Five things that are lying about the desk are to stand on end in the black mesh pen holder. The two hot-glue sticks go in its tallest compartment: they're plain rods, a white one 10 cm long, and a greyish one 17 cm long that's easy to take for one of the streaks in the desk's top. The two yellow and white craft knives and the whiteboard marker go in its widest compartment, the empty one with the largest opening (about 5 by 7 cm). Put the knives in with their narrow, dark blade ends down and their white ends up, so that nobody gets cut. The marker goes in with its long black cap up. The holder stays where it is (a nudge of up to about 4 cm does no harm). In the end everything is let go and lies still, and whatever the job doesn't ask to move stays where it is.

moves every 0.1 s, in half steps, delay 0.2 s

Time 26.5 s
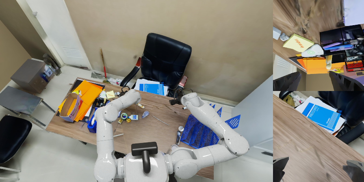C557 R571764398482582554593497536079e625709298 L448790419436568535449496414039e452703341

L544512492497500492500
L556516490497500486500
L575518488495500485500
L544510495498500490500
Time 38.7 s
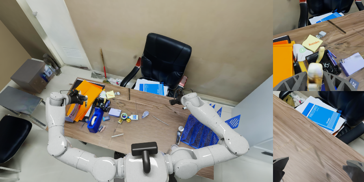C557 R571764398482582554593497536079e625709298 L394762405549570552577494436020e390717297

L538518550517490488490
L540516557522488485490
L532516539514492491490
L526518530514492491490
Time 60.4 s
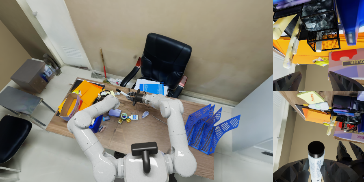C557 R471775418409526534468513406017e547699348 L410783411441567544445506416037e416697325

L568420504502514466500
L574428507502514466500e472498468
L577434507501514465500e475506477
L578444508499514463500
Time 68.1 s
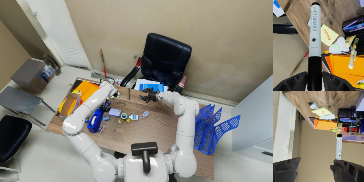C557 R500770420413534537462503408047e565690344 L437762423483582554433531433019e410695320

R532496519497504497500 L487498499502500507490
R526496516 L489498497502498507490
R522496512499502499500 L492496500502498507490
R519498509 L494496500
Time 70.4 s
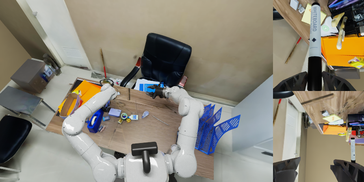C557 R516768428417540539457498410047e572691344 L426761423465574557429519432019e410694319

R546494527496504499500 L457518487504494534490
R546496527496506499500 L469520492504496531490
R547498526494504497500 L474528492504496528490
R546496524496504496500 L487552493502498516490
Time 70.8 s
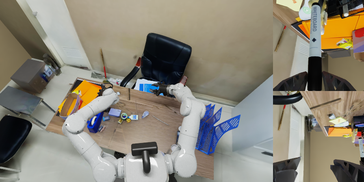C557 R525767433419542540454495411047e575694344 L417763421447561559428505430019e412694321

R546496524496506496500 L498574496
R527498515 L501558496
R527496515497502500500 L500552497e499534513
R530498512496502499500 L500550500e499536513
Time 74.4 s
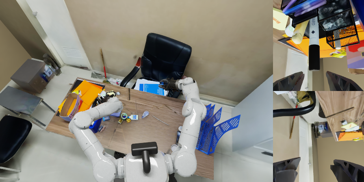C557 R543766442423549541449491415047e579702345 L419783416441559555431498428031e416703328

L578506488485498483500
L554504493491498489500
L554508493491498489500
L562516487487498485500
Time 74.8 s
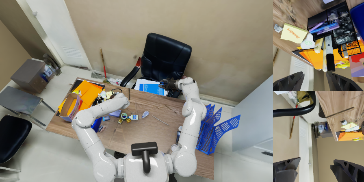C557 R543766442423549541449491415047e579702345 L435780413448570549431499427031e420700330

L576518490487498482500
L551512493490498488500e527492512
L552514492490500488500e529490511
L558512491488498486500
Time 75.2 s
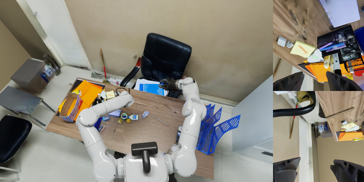C557 R543766442423549541449491415047e579702345 L447783411454579542433500426031e425701333

L570514490485498483500
L552512492490498488500
L551512490491498489500
L563518486487498485500
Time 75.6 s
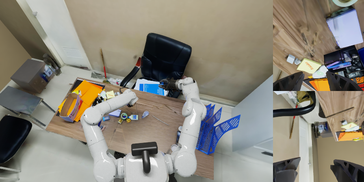C557 R543766442423549541449491415047e579702345 L459786409462586534434500425031e431701335

L576520484487498482500e534506513
L551512490490498488500e528496508
L546510492491500489500
L556512490488498486500
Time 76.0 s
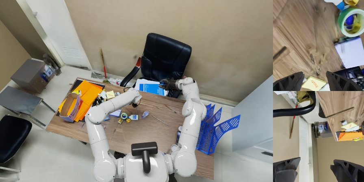C557 R543766442423549541449491415047e579702345 L471790406471592526435500424031e436704338

L575518485487498482500
L552512489490498488500
L551512487490498488500
L565516484487498485500
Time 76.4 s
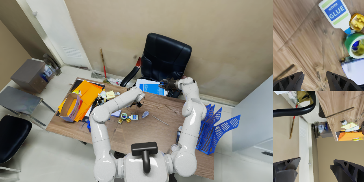C557 R543766442423549541449491415047e579702345 L482792403479596518436501423031e441706340

L576518481485498481500e538514509
L552512486490498488500e528502505
L545510490491498489500
L558514486488498486500
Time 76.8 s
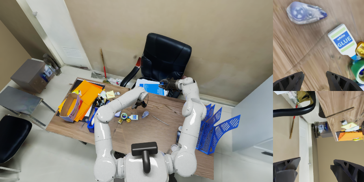C557 R543766442423549541449491415047e579702345 L495796400489599509437501422031e447709341

L572518480487498482500
L553512484490500488500
L552510486490498488500
L563512483488496483500
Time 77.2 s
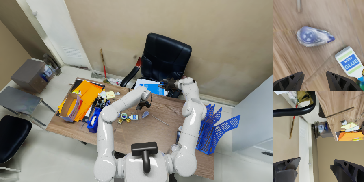C557 R543766442423549541449491415047e579702345 L506798397498600502438500421031e453713342

L570516478487498482500
L551512485488500486500
L543508486491498489500
L539506488491498489500e523506499
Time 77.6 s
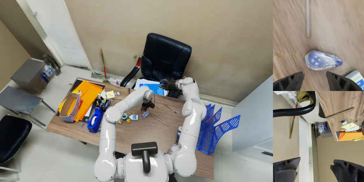C557 R543766442423549541449491415047e579702345 L517801394508599494440500420031e458717343

L539506485493498490500
L524508495497498494500
L522506494497498494500
L521504492496500493500
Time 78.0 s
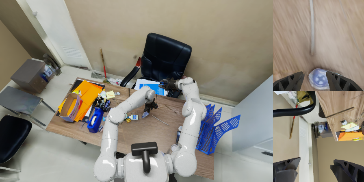C557 R543766442423549541449491415047e579702345 L525802391515598489441500419031e462719343

L520500494497500494500
L515502495496500496500
L515502495
L514502494497500494500
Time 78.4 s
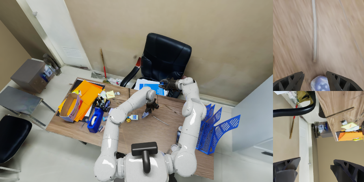C557 R543766442423549541449491415047e579702345 L528803390518598487441500419031e464721342

L514500494
L510500496e506494500
L507500498
L497498503
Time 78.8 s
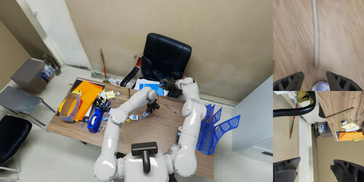C557 R543766442423549541449491415047e579702345 L530804389520597485441500419031e465722342

L500496503
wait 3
L503524497500496500500
L506548494
L503542491
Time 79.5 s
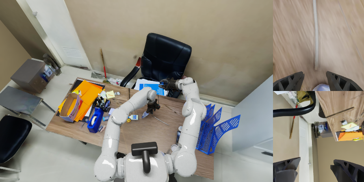C557 R543766442423549541449491415047e579702345 L531804389521597486442500419031e466722342

L503538494499498501500
L504538498500496500500
L504544493
L501532496500496500500
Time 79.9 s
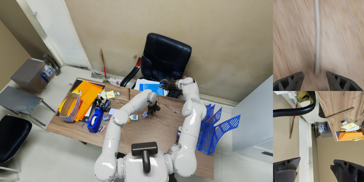C557 R543766442423549541449491415047e579702345 L532812389521597486443500418031e467725342

L501526496
L501522496
L501520496
L501512499
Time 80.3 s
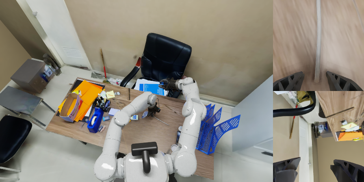C557 R543766442423549541449491415047e579702345 L533818388521597486445500416031e469729341

L500512497
L500514497
L500516497
L501516499
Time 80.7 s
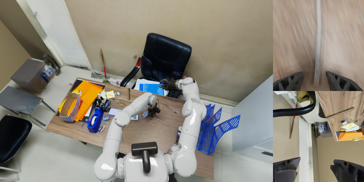C557 R543766442423549541449491415047e579702345 L533820388521597486445500416031e469730341

L501512499
L500508497
L499504499
hold
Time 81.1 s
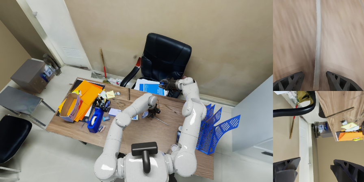C557 R543766442423549541449491415047e579702345 L533822388521597486445500416031e470732340

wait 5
L500502500500502500469
L500502500500500500469
L500502500500500500482
L500498500500500500494
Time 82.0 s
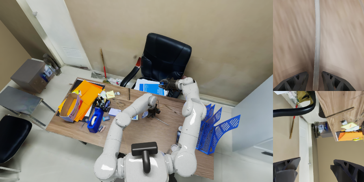C557 R543766442423549541449491415047e579702345 L533822387521597486445500417013e470732340

L500496500500500500494
L500496500500500500494
hold
hold
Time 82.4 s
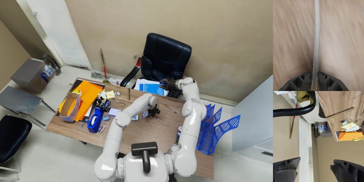C557 R543766442423549541449491415047e579702345 L533822387521597486444500417007e470731341

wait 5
L500474500
L499448501499498501494
L475422518503496508494
L450412530506494514494
L425418539509492520494
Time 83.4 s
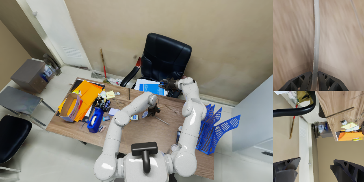C557 R543766442423549541449491415047e579702345 L532816387519597486445499416007e468727341

L413430542509492522494
L417452537509492522494
L429466532509492520494
L434472526508494518494
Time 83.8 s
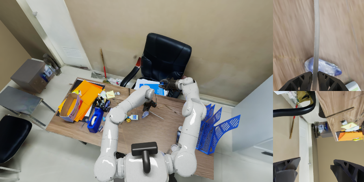C557 R543766442423549541449491415047e579702345 L517801394507599491451496413007e462716342

L455482518506496511494
L452482518506496514494
L440480520508494518494
L430474524509492520494
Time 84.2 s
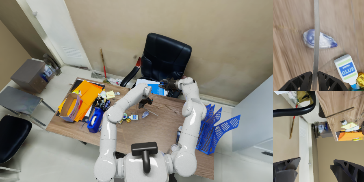C557 R543766442423549541449491415047e579702345 L506795399497600496455495411007e459711342

L451484517506494514494
L452484515506494514494
L440480517508494518494
L428474520509492522494e498464493
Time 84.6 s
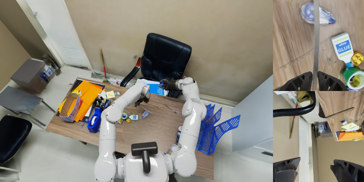C557 R543766442423549541449491415047e579702345 L495791402486599500460494409007e458707342

L452482513506494514494e506470494
L448480514507496515494
L437478514509494520494
L427474516509492522494
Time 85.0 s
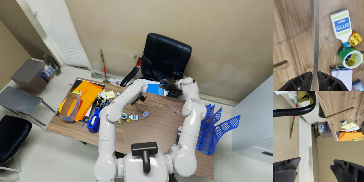C557 R543766442423549541449491415047e579702345 L484787405475597504465494407007e457703341

L452482510505494515494
L451482508506494517494
L435478510508492521494e510476493
L427474510508490524494e511474491
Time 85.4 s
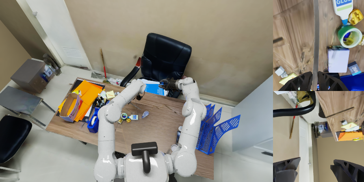C557 R543766442423549541449491415047e579702345 L473783408463592507470495405007e457699340

L449482510506494517494
L453482505506494517494
L439478506508492521494
L429474505508492524494
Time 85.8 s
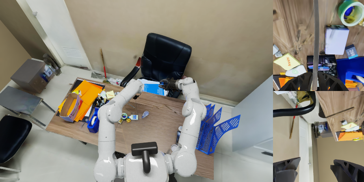C557 R543766442423549541449491415047e579702345 L461779409451587508476496403007e458696339

L429472502506490525494e517484494
L432470502506490525494e522486494
L439468506508492524494
L459480502505494515494
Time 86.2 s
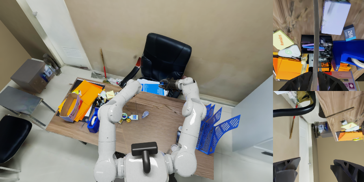C557 R543766442423549541449491415047e579702345 L449774409437578508483497401007e459694338

L449472498502490521494
L429456496504484531494
L449470498505490521494e521504501
L483494500502498507494e516500498
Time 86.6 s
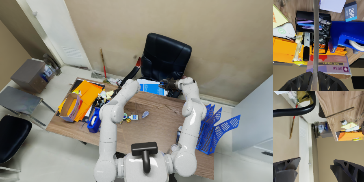C557 R543766442423549541449491415047e579702345 L438768409426567505491498400007e461693337

L497496503
hold
hold
hold
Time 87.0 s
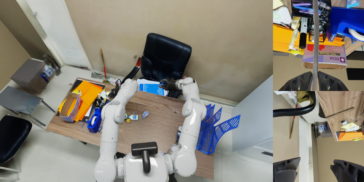C557 R543766442423549541449491415047e579702345 L434766409422562504494499400007e464693337

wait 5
L474488498502502507494
L449476496503506514494
L432464496506508520494
L431462495505510521494
L438468493505510518494
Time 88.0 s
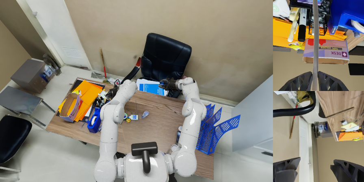C557 R543766442423549541449491415047e579702345 L428763409418557507491499400007e462691336

L436470492505510521494e501470484
L432468493506510525494e502474486
L453476494505506518494
L463486495505506515494
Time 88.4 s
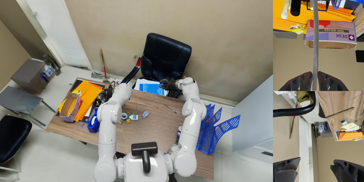C557 R543766442423549541449491415047e579702345 L415758408412544516483501401007e460685334

L459486500506510520494
L457498495505510521494
L464508494503510520494
L482542496500506511494
